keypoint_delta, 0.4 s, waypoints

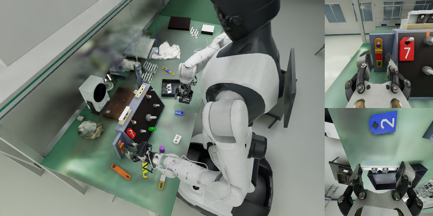R 143 941 818, -2 100 -7, -98 0 22, 100. L -183 862 414, -93 -12 34, 35 0 94, 35. Camera 995, 0 79 62, 100 0 0

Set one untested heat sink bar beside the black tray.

R495509497461500512539500486 L500500500502500504498500496
